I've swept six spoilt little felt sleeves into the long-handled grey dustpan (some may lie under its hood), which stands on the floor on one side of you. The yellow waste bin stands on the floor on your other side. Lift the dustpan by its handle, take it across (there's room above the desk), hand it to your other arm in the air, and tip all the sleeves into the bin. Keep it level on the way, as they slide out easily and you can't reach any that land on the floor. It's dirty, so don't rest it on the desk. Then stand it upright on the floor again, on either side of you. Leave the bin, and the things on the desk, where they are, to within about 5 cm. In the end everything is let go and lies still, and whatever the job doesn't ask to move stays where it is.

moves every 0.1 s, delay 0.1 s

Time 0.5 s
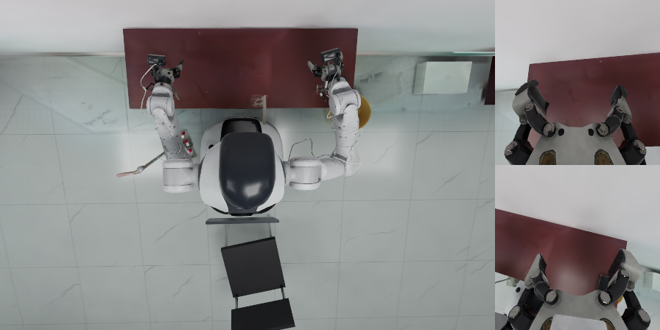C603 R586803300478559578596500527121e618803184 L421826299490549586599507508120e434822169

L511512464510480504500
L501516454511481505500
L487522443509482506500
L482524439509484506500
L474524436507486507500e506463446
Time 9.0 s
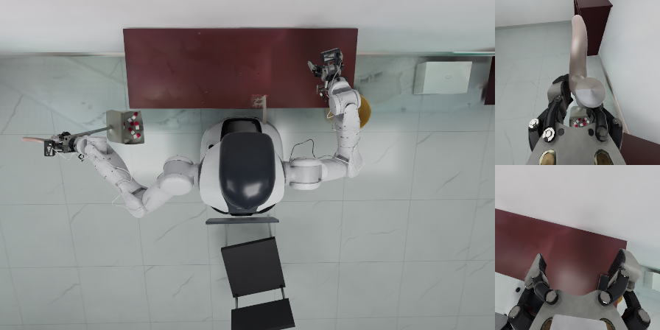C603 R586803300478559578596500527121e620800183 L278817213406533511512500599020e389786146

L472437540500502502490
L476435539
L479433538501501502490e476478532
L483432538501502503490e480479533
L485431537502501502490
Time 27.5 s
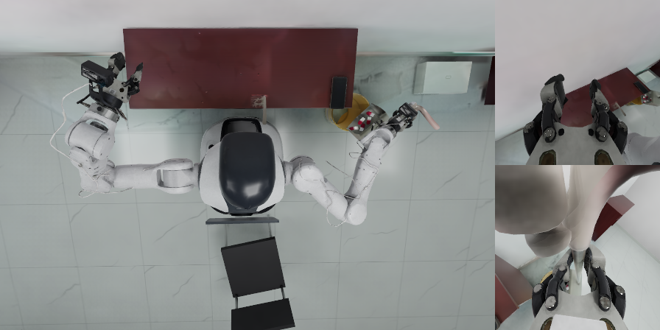C603 R690812249576525560564458436021e618770141 L424706280540530586591500458044e369747185

R455511533493492493490e517487521
R454513529493492493490e515488521
R453513527493491493490
R460512519494492494490
R465511514496493495490
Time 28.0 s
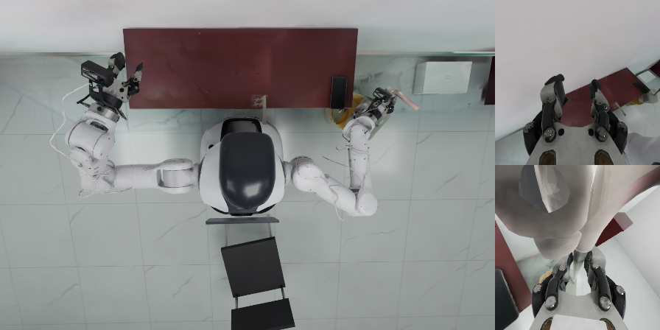C603 R669817263570523568567444450021e624767149 L424706280540530586591500458044e369747185

R478508507497496496490
R486506504498497498490
R495503500e498507497
Re497508496
R502499498
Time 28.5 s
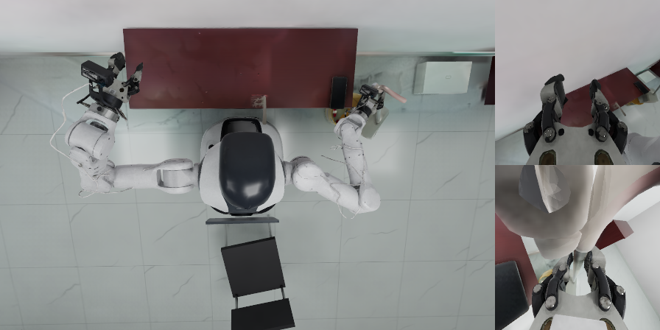C603 R663819265567523570567442455021e626766151 L424706280540530586591500458044e369747185

R502499499
R502500498
R502500498
R502500499
hold
hold
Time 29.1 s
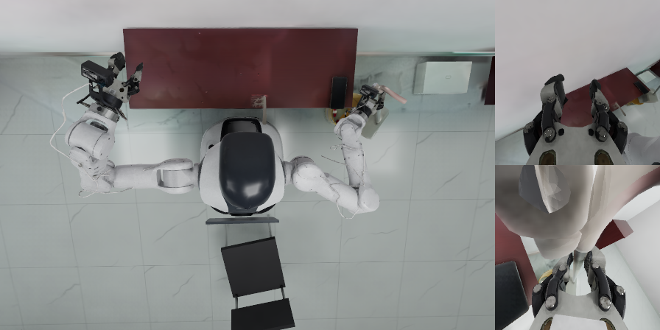C603 R664819265568523570567442454021e625767150 L424706280540530586591500458044e369747185

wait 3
R501498496500501501490
R503496491501502501490
R506492481503504503490
R509490473504506505490e480509469
R516488460505510507490e472510461
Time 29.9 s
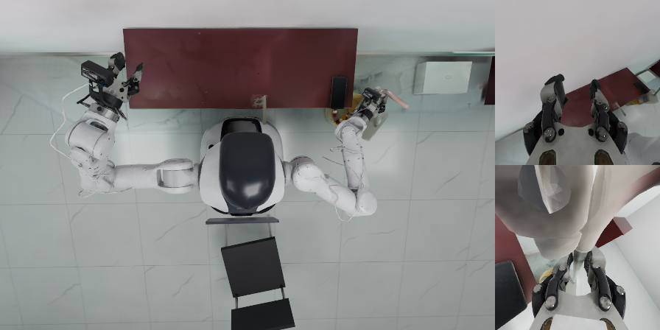C603 R666817258571524567566445449021e620768144 L424706280540530586591500458044e369747185

R521486451506512508490
R524486444507514508490
R525488440507515507490
R525492438507515506490
R524493438507514505490
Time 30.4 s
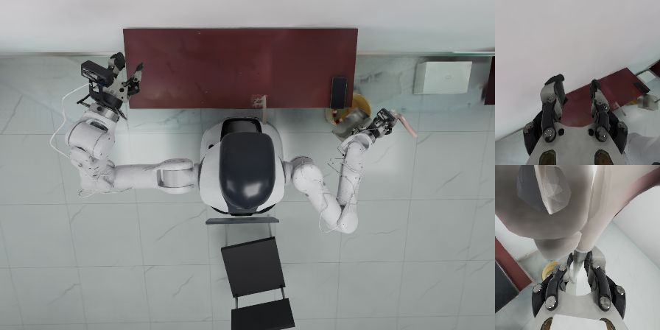C603 R678812229582527551557460428021e603771126 L424706280540530586591500458044e369747185

R522495437507515505490
R521497436507516505490
R518500435507515504490
R517501434507515503490
R515504433506516503490
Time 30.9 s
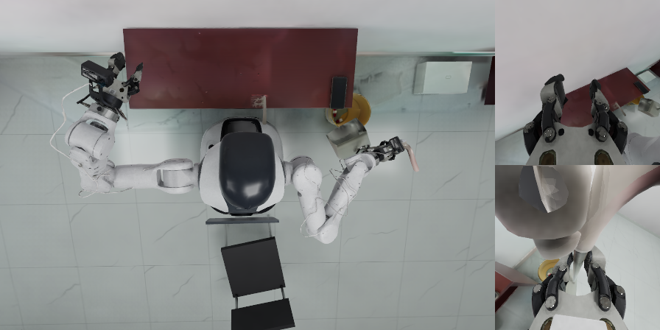C603 R687812196591529531538474411021e584773117 L424706280540530586591500458044e369747185

R512506433506516503490
R508508434507516503490
R505510434507517503490
R502514436507517502490
R499516436507517501490
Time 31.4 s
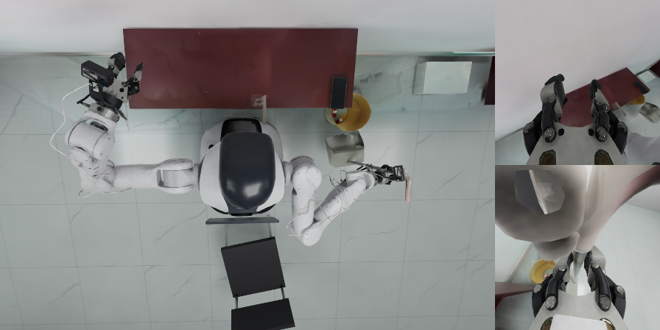C603 R690818160595531504509486401021e567778115 L424706280540530586591500458044e369747185

R495521437507517501490
R493526439507517501490
R490535445507516501490
R487542450507516500490
R487552461507514500490
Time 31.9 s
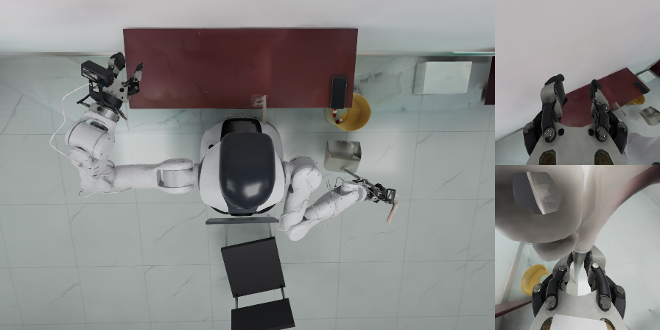C603 R685834131593532480480496402021e557789119 L424706280540530586591500458044e369747185

R488559470506512501490
R490565483505508501490
R492568491504506500490
R493570500503504500490
R493570507502503500490
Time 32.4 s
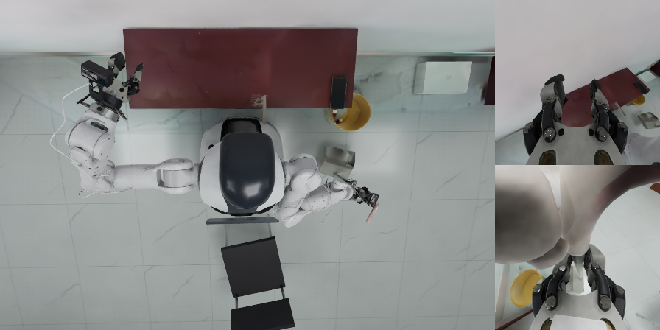C603 R680866123589533469467501406020e556804129 L424706280540530586591500458044e369747185

R486566510502503500490
R478563509501503501490
R476555506501503501490
R478548505501503500490
R487534505
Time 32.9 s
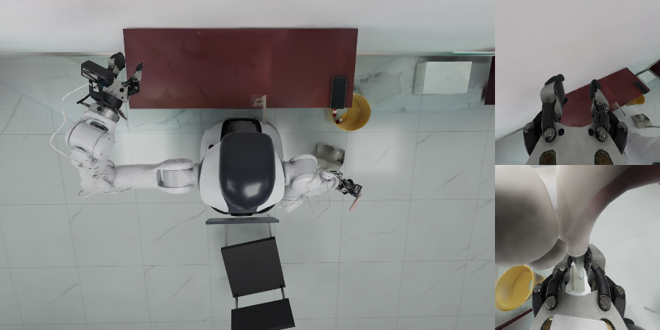C603 R669894125587534464462501408020e559815141 L424706280540530586591500458044e369747185

R493526505
R499517503
R501513502501501500490
R502510502
R499513503
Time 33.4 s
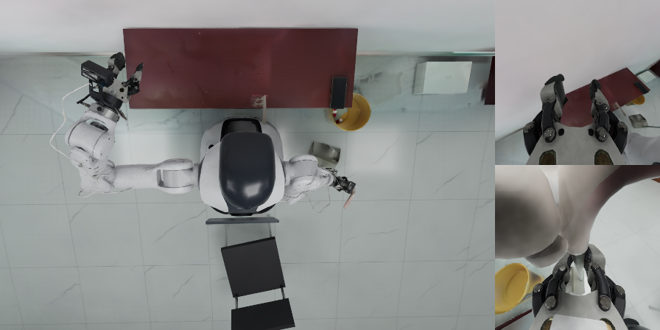C603 R669900125587532463461501408020e562819146 L424706280540530586591500458044e369747185

R497512504
R495511506
R494511507502499502490
R494511506502499502490
R494511506503500503490
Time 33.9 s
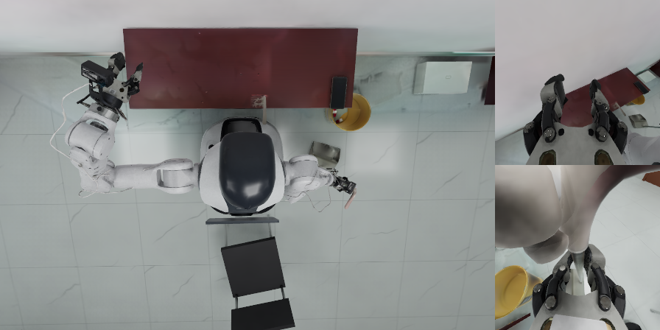C603 R670900124588530463461501408020e563820147 L424706280540530586591500458044e369747185

R494511507503500503490
R494511507503500503490
R494510506502499503490
R495508504
R495505502
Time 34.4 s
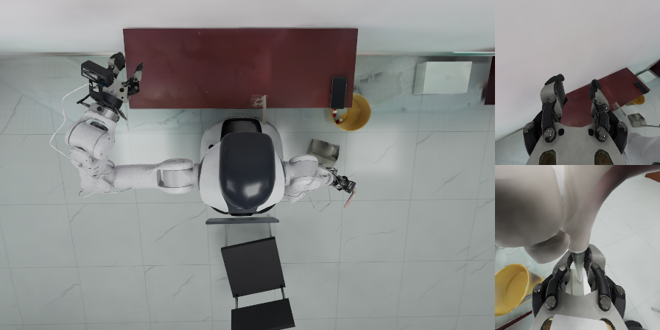C603 R669902126588532464461502408020e563820147 L424706280540530586591500458044e369747185

R496505500
R496505500
R496505500
R496505500
R496505500
R496505500
R496505500
R496505500
R496505500
R496505500501500501540
R496505500501500501540
R498502499500501500540
R504495499500500499529
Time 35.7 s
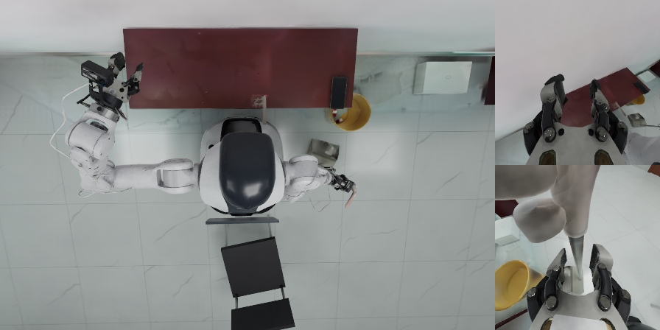C603 R667904127587534464461502408064e563820147 L424706280540530586591500458044e369747185

R504495499500500499516
R503496498500500499507
R502498498
R501499499
R501499500
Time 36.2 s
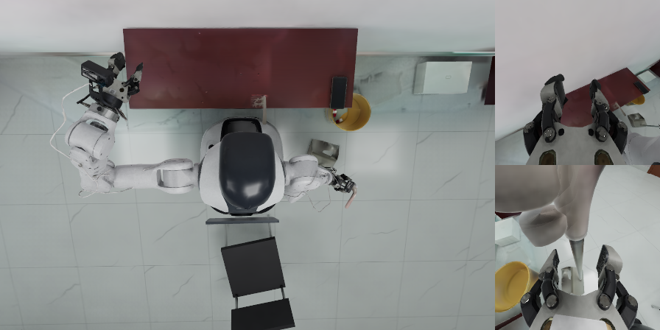C603 R668904126587534464461502408075e562820147 L424706280540530586591500458044e369747185

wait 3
R496499502
R492499503
R479498506
R471496510
R467495513
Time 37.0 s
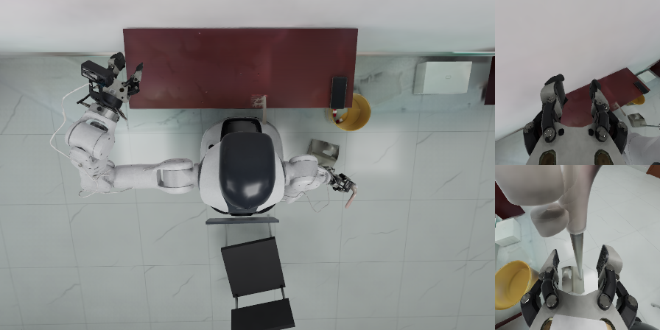C603 R660902129587533464461503408075e556819146 L424706280540530586591500458044e369747185

R468493513
R476495510
R484497506
R493498503
R496500501
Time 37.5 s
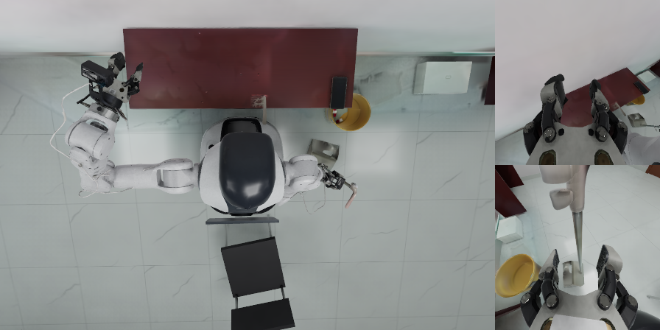C603 R652899133587534464461503408075e548817145 L424706280540530586591500458044e369747185

hold
hold
hold
hold
hold
hold
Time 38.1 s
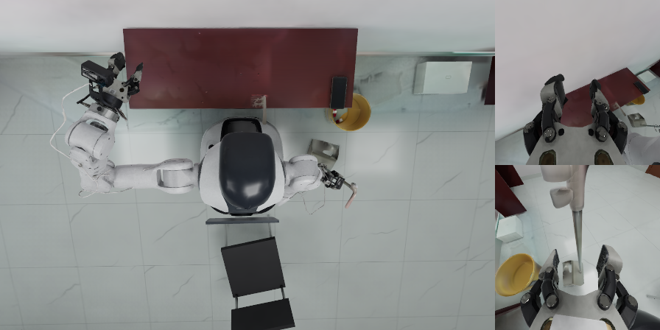C603 R652900133587534464461503408075e547817145 L424706280540530586591500458044e369747185

hold
hold
hold
hold
hold
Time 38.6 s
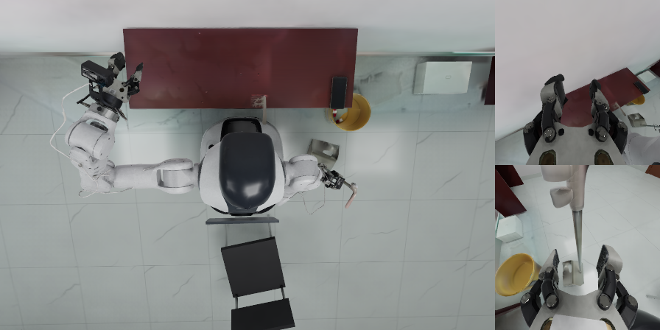C603 R652900133587534464461503408075e547817145 L424706280540530586591500458044e369747185

hold
hold
hold
hold
hold
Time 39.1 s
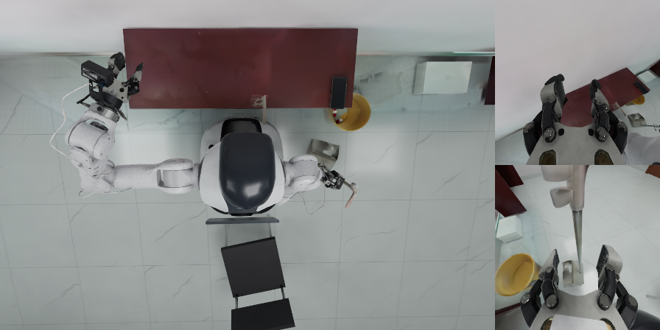C603 R652900133587534464461503408075e547817145 L424706280540530586591500458044e369747185

done
